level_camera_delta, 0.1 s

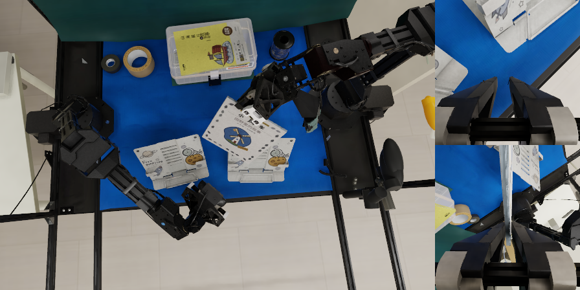R 53 573 222, -59 80 -8, -38 -36 -85, 5. L -10 867 25, 43 74 52, 77 -1 -64, 12. Camera 941, 0 98 21, 100 0 0

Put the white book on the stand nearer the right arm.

R512520481500478493495 L500500500500500500500
